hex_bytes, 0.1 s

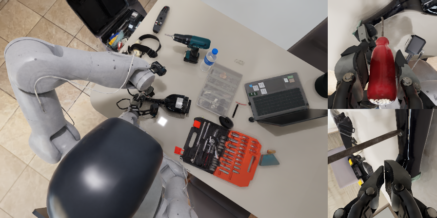R -128 1037 260, 25 55 80, -17 84 -52, 0. L -79 895 238, 5 100 1, 71 -3 -70, 33. Camera 1086, 0 99 17, 100 0 0

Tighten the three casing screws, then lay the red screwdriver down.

800800800800800800FFF8028088007FC8008EAFFF
